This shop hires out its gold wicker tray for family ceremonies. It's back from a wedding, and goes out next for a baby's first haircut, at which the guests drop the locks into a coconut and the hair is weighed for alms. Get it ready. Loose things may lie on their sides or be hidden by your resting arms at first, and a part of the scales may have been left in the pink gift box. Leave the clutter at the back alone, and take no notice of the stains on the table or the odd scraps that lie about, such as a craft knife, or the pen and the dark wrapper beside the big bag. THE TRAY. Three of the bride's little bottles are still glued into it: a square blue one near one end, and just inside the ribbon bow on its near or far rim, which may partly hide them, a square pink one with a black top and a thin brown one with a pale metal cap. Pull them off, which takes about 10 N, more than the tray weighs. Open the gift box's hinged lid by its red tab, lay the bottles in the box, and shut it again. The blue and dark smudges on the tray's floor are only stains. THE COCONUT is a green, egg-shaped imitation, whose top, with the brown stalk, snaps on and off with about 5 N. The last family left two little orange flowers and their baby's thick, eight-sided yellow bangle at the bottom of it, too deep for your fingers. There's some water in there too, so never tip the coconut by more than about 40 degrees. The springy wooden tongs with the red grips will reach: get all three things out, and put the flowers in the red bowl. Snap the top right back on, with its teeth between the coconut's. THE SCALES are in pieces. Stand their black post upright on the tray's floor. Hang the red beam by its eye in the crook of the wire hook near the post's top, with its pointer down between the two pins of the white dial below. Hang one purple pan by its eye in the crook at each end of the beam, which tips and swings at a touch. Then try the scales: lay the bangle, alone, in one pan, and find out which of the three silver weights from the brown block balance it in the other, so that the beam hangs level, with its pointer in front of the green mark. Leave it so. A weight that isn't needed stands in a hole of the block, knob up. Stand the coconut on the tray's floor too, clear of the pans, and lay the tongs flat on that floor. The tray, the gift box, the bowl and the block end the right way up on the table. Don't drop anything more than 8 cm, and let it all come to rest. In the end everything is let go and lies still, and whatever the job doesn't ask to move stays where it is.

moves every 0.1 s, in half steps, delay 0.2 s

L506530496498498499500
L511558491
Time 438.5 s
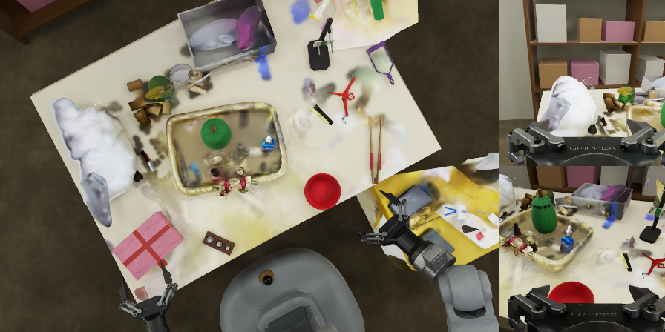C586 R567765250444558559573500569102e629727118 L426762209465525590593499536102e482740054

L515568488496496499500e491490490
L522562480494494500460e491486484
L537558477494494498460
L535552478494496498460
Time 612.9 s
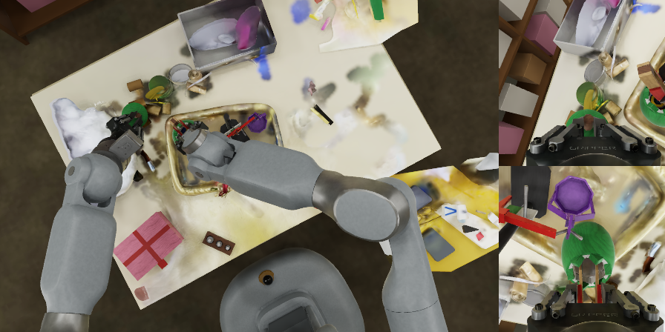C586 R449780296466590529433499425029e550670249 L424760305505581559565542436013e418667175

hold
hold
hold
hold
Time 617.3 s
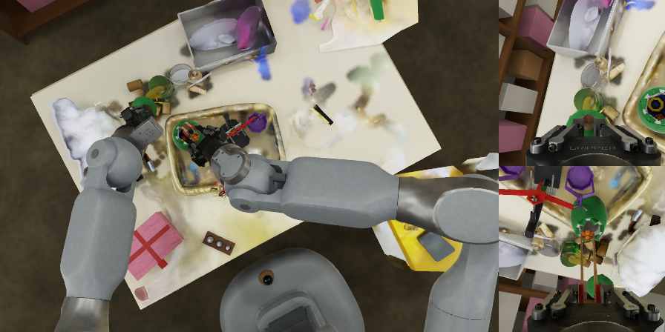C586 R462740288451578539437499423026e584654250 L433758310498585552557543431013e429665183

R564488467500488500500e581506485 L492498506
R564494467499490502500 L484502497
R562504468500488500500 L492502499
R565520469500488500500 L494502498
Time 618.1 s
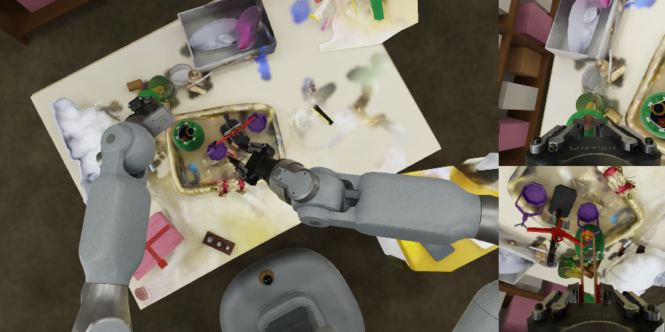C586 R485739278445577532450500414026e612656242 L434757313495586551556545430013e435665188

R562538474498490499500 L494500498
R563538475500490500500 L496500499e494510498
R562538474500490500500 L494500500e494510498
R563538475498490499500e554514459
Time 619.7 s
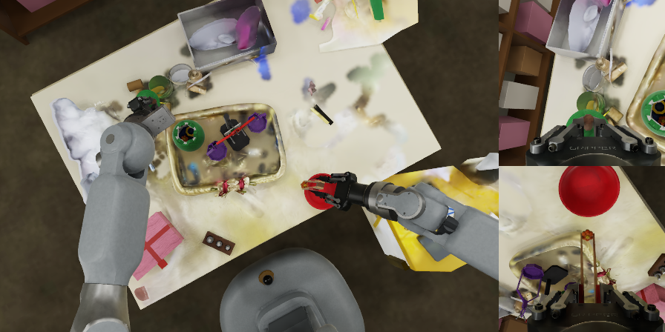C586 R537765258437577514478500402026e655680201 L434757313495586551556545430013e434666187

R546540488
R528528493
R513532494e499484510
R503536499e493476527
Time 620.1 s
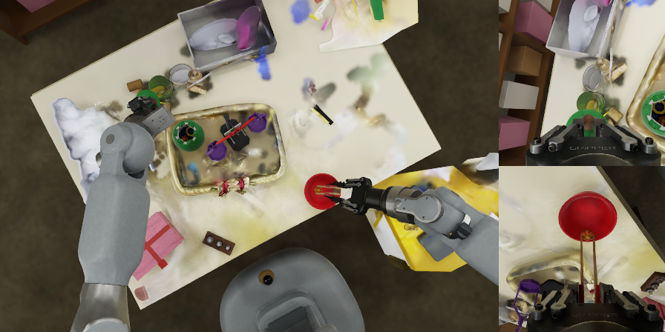C586 R546772255437577512480500402026e658683193 L434757313495586551556545430013e434666187

R505538498
R505522498
R503520497
R501520498
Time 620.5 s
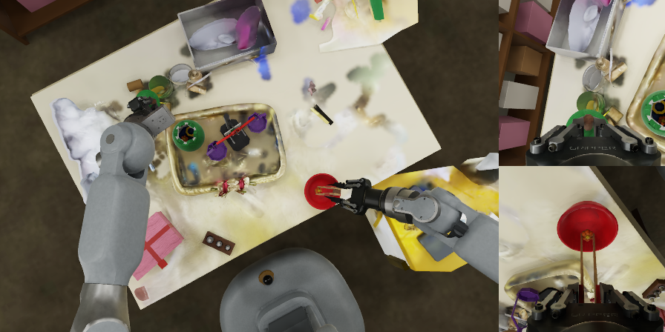C586 R546777255437577512481500402026e658681196 L434757313495586551556545430013e434666187

R503522497
R503520497
R503518499
R503516497
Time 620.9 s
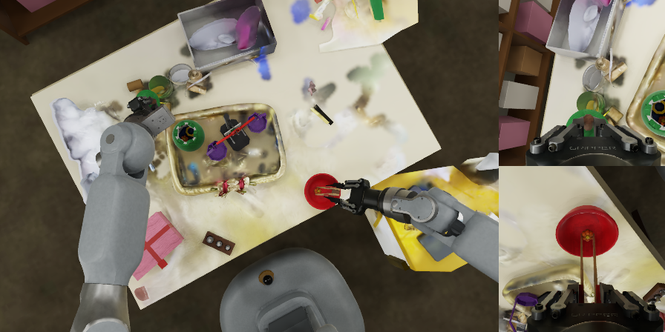C586 R546780256437577512481500402026e657680198 L434757313495586551556545430013e434666187

R503516499
R501514498
R501510496500498500504
R503506497
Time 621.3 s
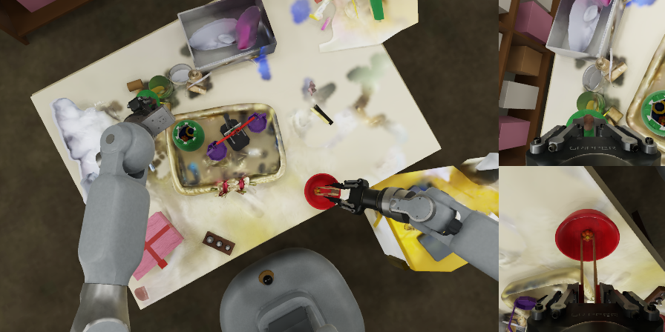C586 R546783256437577512481500402026e656679199 L434757313495586551556545430013e434666187

R504504499
R503504499
hold
hold
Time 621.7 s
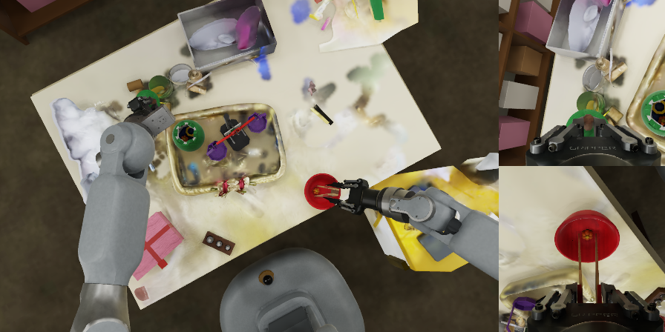C586 R546783255437576512481500402030e656679200 L434757313495586551556545430013e434666187

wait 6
R500488500 L492512474505510498490
R500474500 L483524450511520493490
R497472503 L484526448506516494490
R494468504 L507528449506520489490
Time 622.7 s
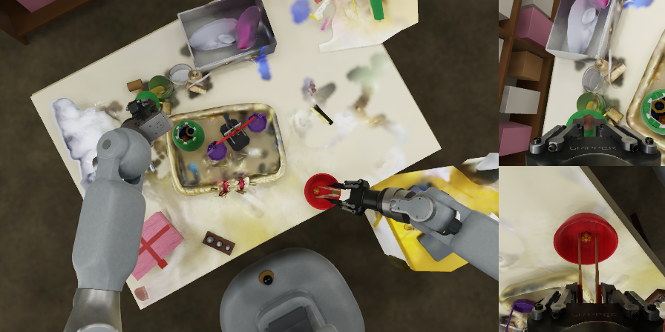C586 R547782255437577511481499402030e657680198 L430759308499584555552547429013e427666182

R497464501 L514528446511526485490
R497472503 L491524457505512491490
R497472503 L504514482
R497466501 L520498503e500506500
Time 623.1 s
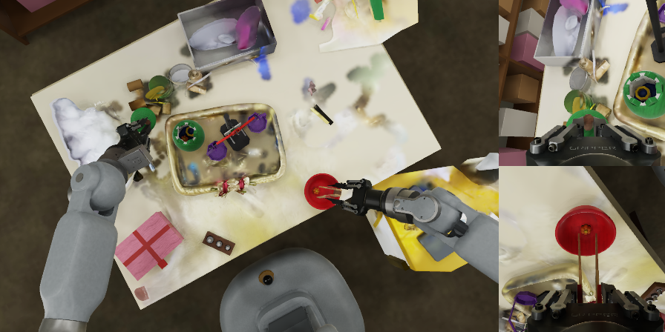C586 R547777255437577512481500402031e658681194 L427764298511580558547547426013e416666172

R482446509500500500470 L508498503
R472434514500498500470
R470438515501496503480
R459452522501496503482
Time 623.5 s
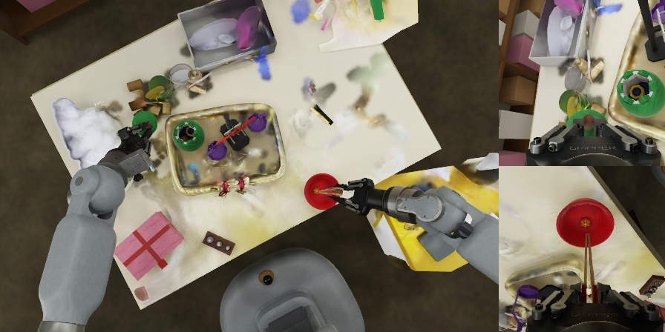C586 R545768256438578510482498402019e658681194 L430764299513580558546547425013e414667171

R446462528502496501482
R440462532502496501482
R466478520
R467476523501498498490
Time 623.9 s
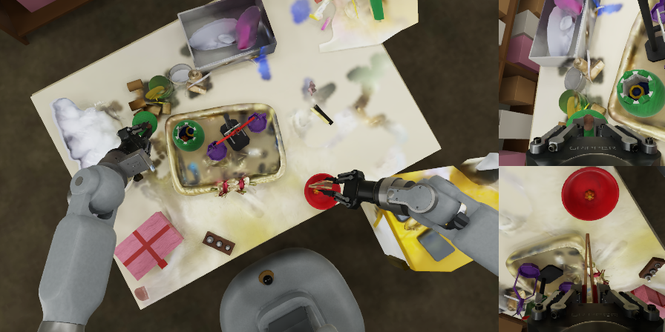C586 R535760260436577509484498401019e655679203 L430764299513580558546547425013e414668171

R453468526500496500490
R438458532502494501490
R465476522
R467476523502496501490e476498532
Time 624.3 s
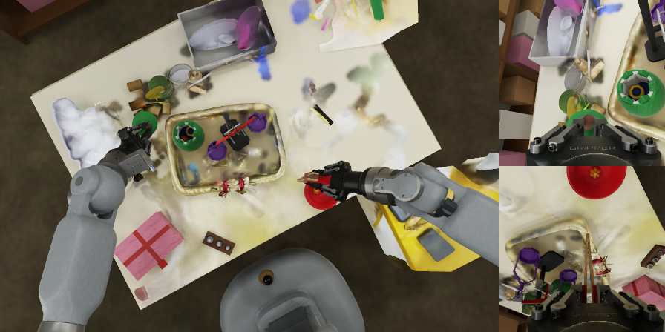C586 R526755265436577507486497401019e649674213 L430764299513580558546547425013e414668171

R455468527500496500490e469496542
R441460531500494500490
R464476519
R467476523500496500490
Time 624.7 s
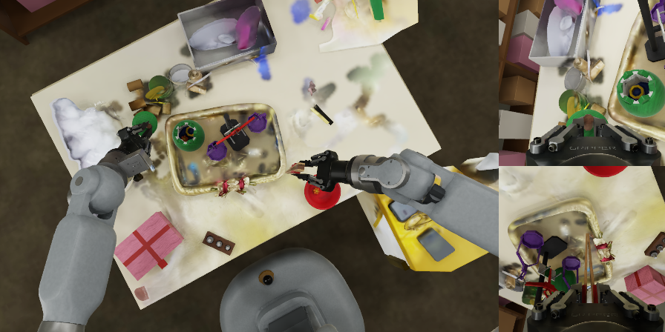C586 R517749269437577505490498401019e643671221 L430764299513580558546547425013e414668171

R455468527499494502490
R440458532501492503490
R465474522
R464474524500496500490
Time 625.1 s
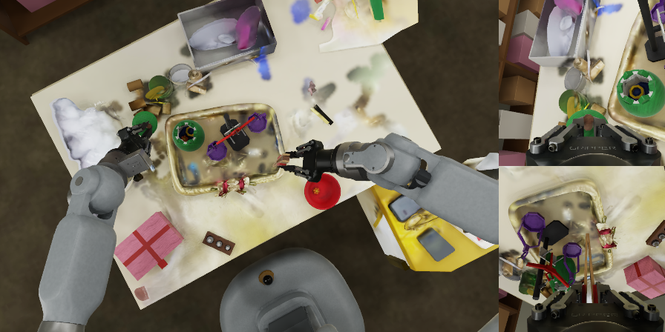C586 R509744274436577502494497400019e635668229 L430764299513580558546547425013e414668171

R452470528498494499490
R438462534501490503490
R464476524
R464482524500496500490e456472523
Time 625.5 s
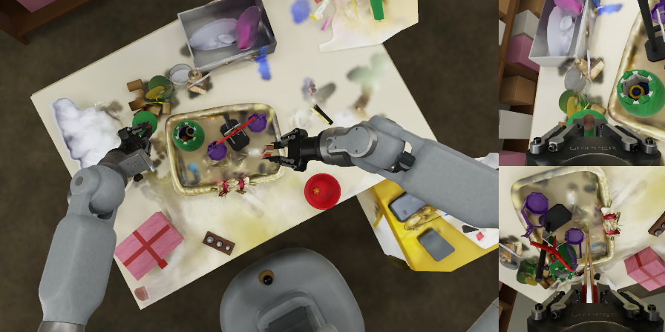C586 R500739278436577498499497400019e626664236 L430764299513580558546547425013e414668171

R449482527498492499490e437468531
R435476535502488501490
R437488536499488502490
R434498532499488502490
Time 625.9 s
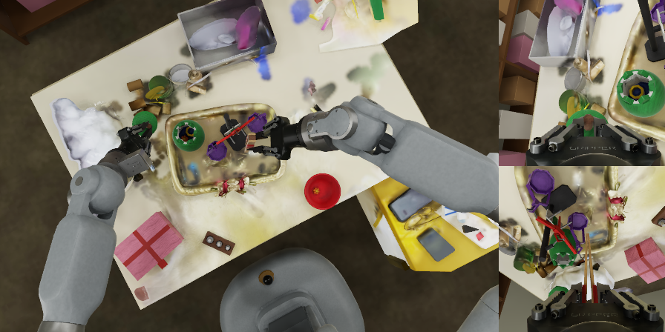C586 R490736283436576494505496400019e614660242 L430764299513580558546547425013e414668171

R433504534499490502490
R435512531499490502490
R435520529501488503490
R437524525499488502490
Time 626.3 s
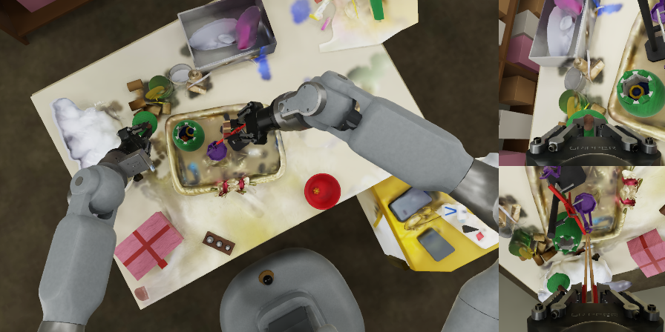C586 R477737289436575487514496401019e598660248 L430764299513580558546547425013e414668171

R437528523499490502490
R439532524501492503490
R445534519500492500490
R464520513
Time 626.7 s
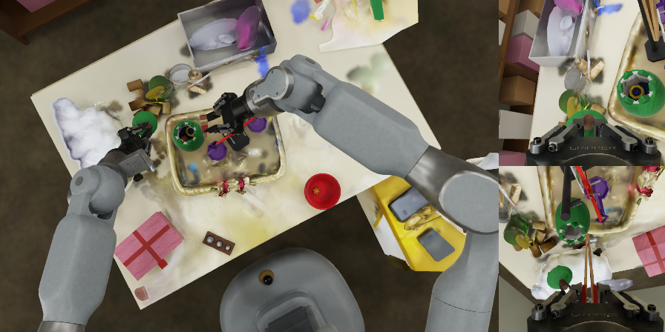C586 R465742292436575482522496403019e584663252 L430764299513580558546547425013e414668171

R470516513499498502490
R473518512499496502490
R474520508
R478514507502498501490
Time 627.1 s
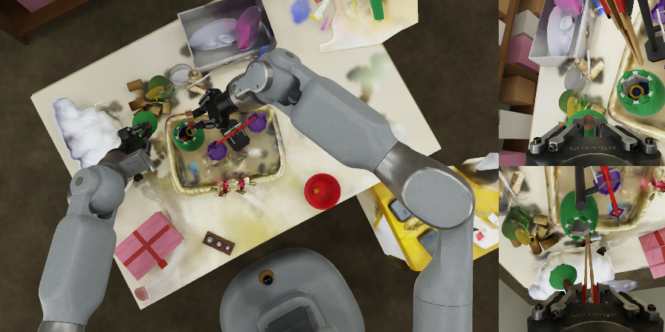C586 R458747295437574479526496404019e573668253 L430764299513580558546547425013e414668171

R483510507
R486508504499498502490
R489506502
R490506503500498500490
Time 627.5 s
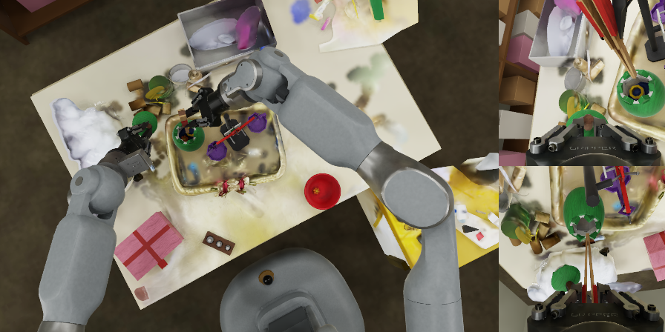C586 R453751296437574478528496404019e566671253 L430764299513580558546547425013e414668171

R487504500
R487504502
R490504503
R495502502
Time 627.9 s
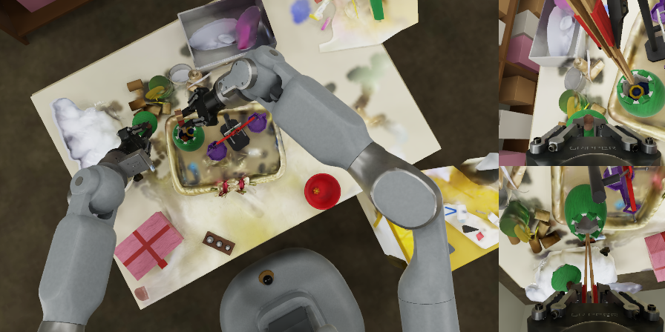C586 R451752296437574478529496404019e563673252 L430764299513580558546547425013e414668171

hold
hold
hold
R497528497499498502490
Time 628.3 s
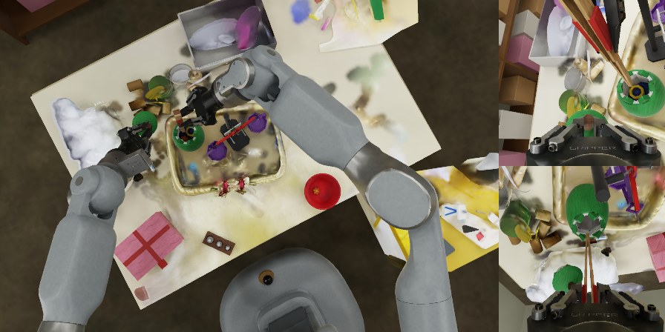C586 R451753297437575478529497404019e561674252 L430764299513580558546547425013e414668171

R493558496
R494578492
R494572494
R496544499
R499528502501500498514
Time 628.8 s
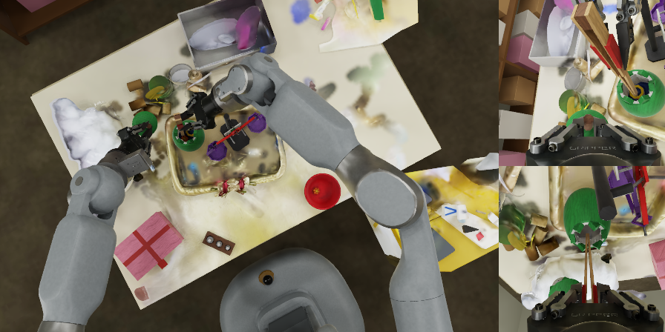C586 R449763295436574477530497405019e558680251 L430764299513580558546547425013e414668171

R499520504500498500511
R501526498500500500509
R500528500
R501526498
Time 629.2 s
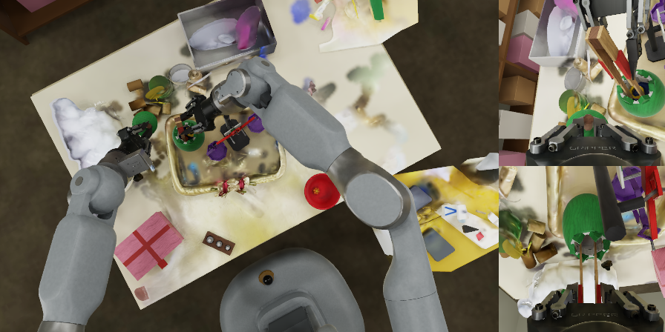C586 R448769295436574477531497405029e555685250 L430764299513580558546547425013e414668171

R501528498
R501526498
R500522500
R499516502
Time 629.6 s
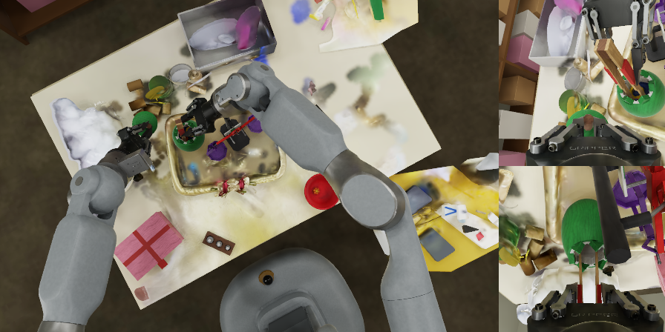C586 R448775295436574477531497405030e554688250 L430764299513580558546547425013e414668171

R500510500
R502510501
R500512500e497518497
R500514500e495520496
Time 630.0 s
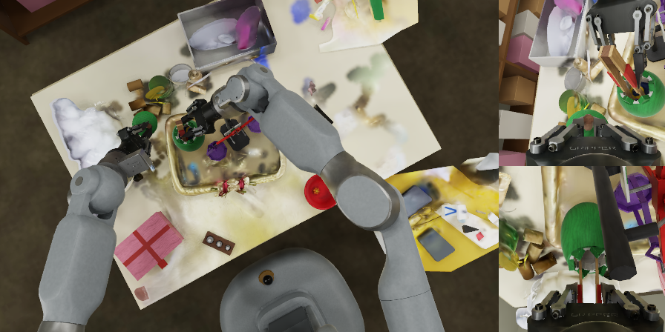C586 R448777295436574477530497405030e553690249 L430764299513580558546547425013e414668171

R494508498
R498506499500500500494
R500502500500500500494
R500500500500500500495
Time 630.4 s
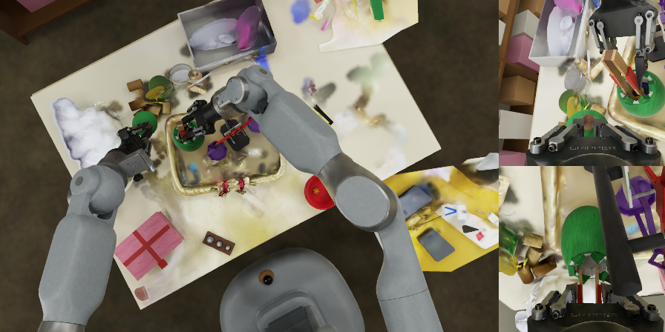C586 R448780295437574477530497405029e552692249 L430764299513580558546547425013e414668171

hold
hold
hold
hold
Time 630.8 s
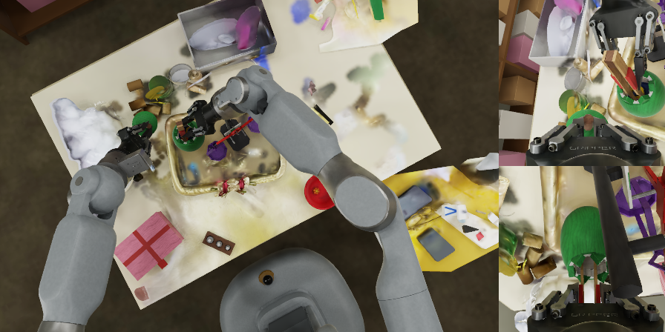C586 R448780295437574477531497405027e553691249 L430764299513580558546547425013e414668171

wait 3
R504480501501500498500
R508462503501500496500
R511448506504500495500
R513452505504498493500
R511454499504498495500
R506454500
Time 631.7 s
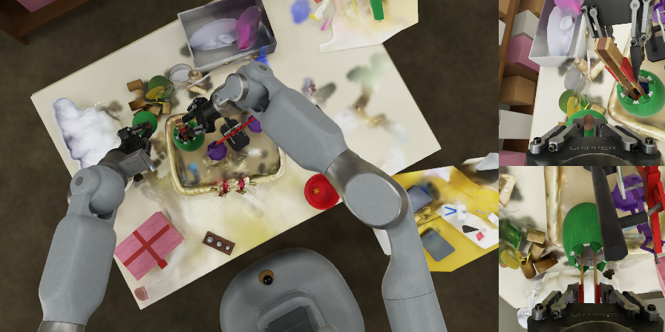C586 R449772295439576478530497405026e556686250 L430764299513580558546547425013e414668171

R506452500
R502452501
R500450500
R500450500
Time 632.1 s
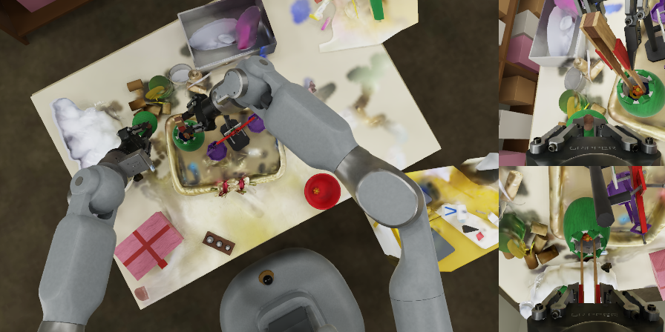C586 R451762295440578479531498405026e559679252 L430764299513580558546547425013e414668171

R500448500
R500448500
R498468499
R497488501
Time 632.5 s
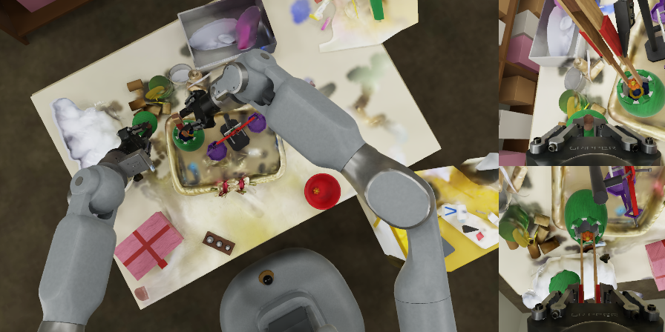C586 R451752295441578479531498405026e561674252 L430764299513580558546547425013e414668171

hold
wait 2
R534470488
R565440476
R586426472502502501500
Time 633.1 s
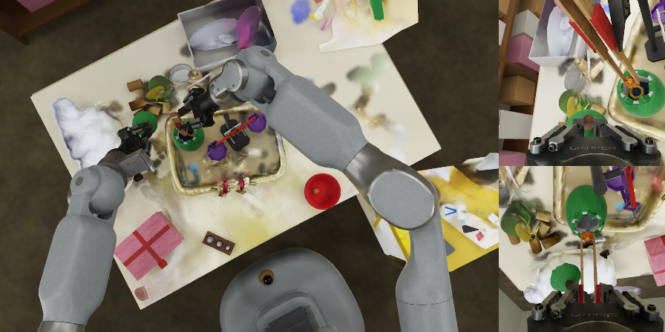C586 R453750294441578478531497405026e567670252 L430764299513580558546547425013e414668171

R586436459
R577464454500500500500
R569486460
R569500460500502500500
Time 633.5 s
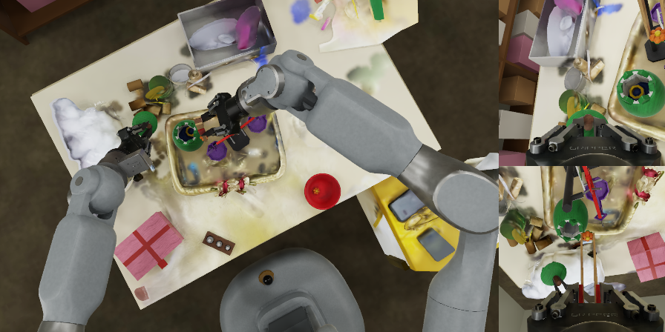C586 R467738289440577480529498404026e584663251 L430764299513580558546547425013e414668171

R542500476
R539510478
R550518471501502498500
R565526469
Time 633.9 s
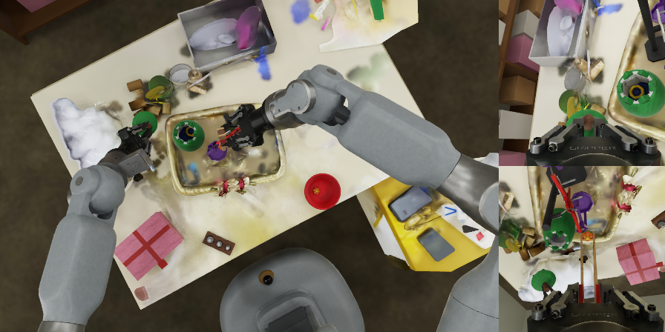C586 R479737283439577481528499404026e600661248 L430764299513580558546547425013e414668171

R540516476e548514485
R537518477500502500500e546518484
R548522472
R563532471499504502500
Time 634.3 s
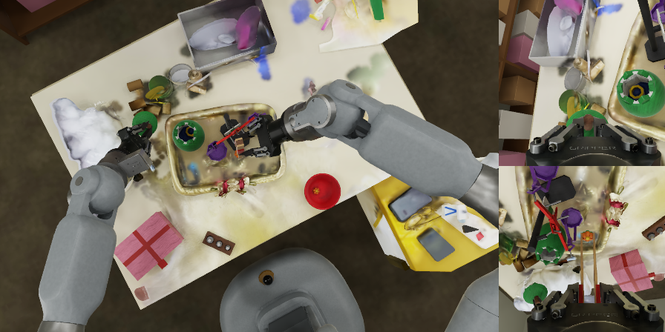C586 R489741278439578483526499403026e611663245 L430764299513580558546547425013e414668171

R539522479
R539524478
R549526474
R564536473500504500500
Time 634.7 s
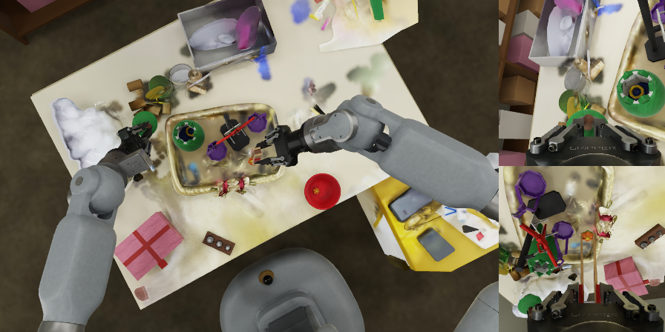C586 R498746274438577484524499403026e621666240 L430764299513580558546547425013e414668171

R538522481
R539522479
R550526477
R566534474498504499500
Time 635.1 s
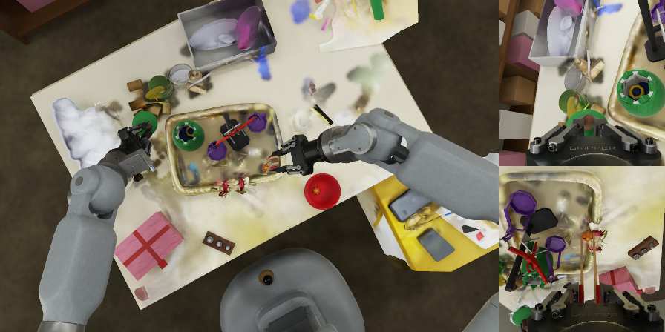C586 R507750271438577485523499403026e628668235 L430764299513580558546547425013e414668171

R539520479
R538518481
R551524479502502501500
R565532476
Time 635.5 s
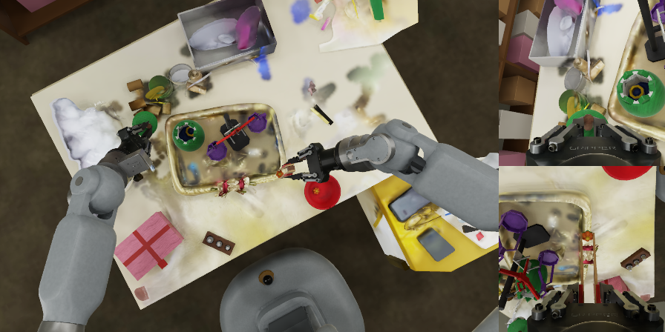C586 R518755266438577486522499402026e637671228 L430764299513580558546547425013e414668171

R539520479
R538518481
R554522478500502500500
R567530476e543522443
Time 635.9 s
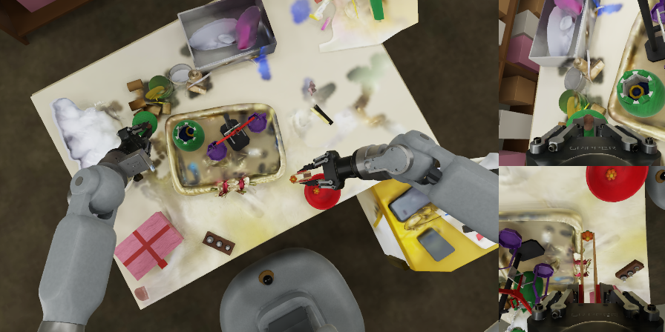C586 R527760263438577487521500402026e644673220 L430764299513580558546547425013e414668171

R540518482
R537514485
R551516479501502503500
R567526476
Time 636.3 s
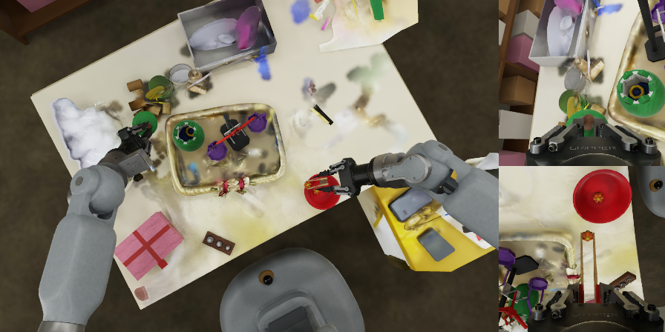C586 R538764260438577487520500402026e650676212 L430764299513580558546547425013e414668171

R542518483
R535524484
R541532484
R539530486
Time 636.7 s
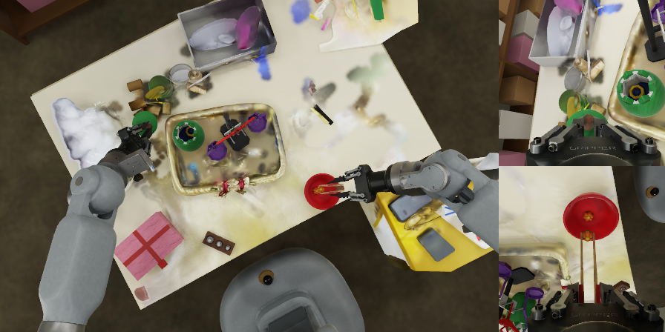C586 R547768257437576489518501402026e654677204 L430764299513580558546547425013e414668171

R519532494499504497500
R505536498
R502538494
R501522498
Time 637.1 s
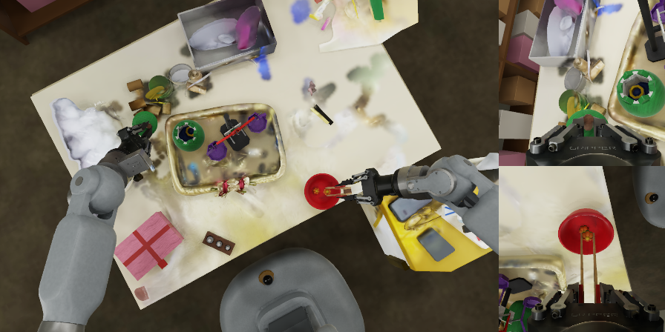C586 R552775255437577489517500401026e655678203 L430764299513580558546547425013e414668171

R503518499
R501518498
R501520496
R501516498
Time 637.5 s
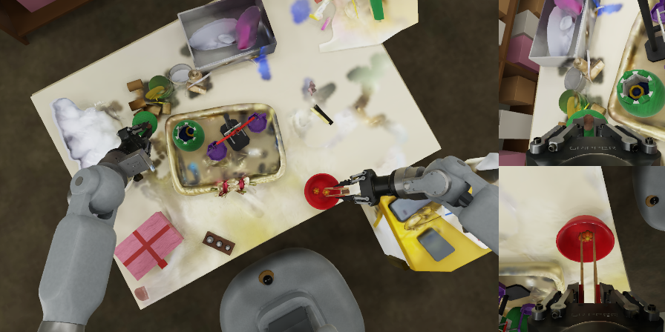C586 R553779255437577489517500401026e654677205 L430764299513580558546547425013e414668171

R501514498
R501514498
R501514498
R503512499
